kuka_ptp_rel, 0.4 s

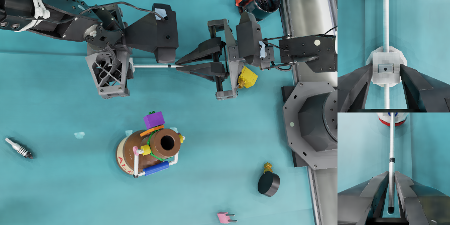R joints -37 7 60 -49 -40 17, 121 -116 43, 0 85 -53, 100 3 5, 5. L joints 19 15 22 -22 21 35, 118 4 45, 2 -52 -86, -100 -1 -1, 28. Camera -114 199 696, 19 -38 -90, -9 -92 37

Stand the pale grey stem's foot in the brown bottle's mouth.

R: PTP_REL {A1 0.56, A2 0.32, A3 -0.67, A4 0.49, A5 0.35, A6 0.17}
R: GRIP(0.0)
L: GRIP(0.0)
